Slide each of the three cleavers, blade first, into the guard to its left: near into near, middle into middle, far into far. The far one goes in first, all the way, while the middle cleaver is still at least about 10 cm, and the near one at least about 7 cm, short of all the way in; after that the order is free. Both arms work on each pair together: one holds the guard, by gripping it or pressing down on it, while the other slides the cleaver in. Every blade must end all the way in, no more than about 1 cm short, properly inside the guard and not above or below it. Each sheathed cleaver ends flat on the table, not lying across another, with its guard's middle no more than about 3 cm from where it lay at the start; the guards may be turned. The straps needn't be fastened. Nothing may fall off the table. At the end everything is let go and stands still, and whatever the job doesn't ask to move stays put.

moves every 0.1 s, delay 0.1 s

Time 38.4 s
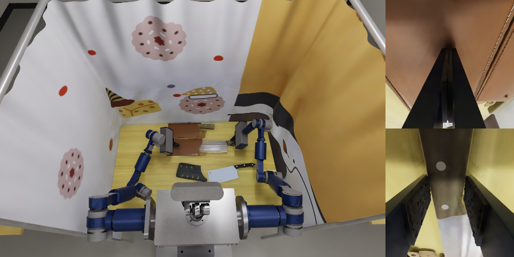C562 R562842404476597508494507400030e591791332 L473843400542588521496479598000e424797318

R489500501
R489500500
R487500501
R485500501
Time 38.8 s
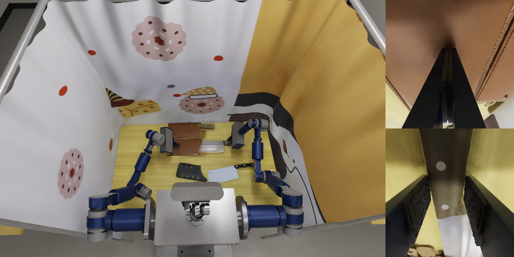C562 R557842404476597508494507400030e587791332 L473843400542588521496479598000e424797318

R485500501
R485500500
R486500501
R489500501
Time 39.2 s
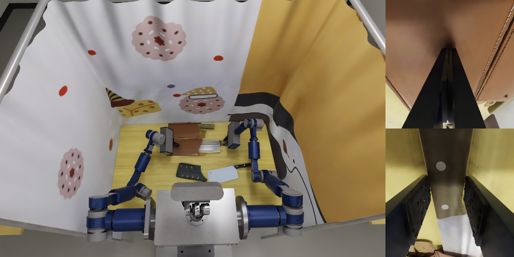C562 R551843405476597508494507400030e584790332 L473843400542588521496479598000e424797318

R489500500
R487500500
R485500501
R485500501
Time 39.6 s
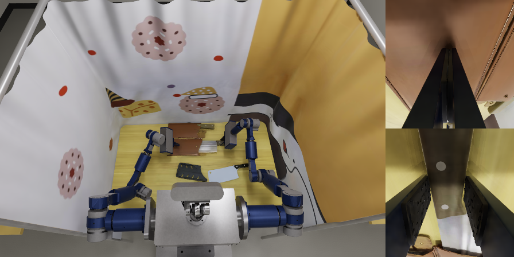C562 R546843405476597508494507400030e581789333 L473843400542588521496479598000e424797318

R485500501
R485500501
R486500500
R486500500
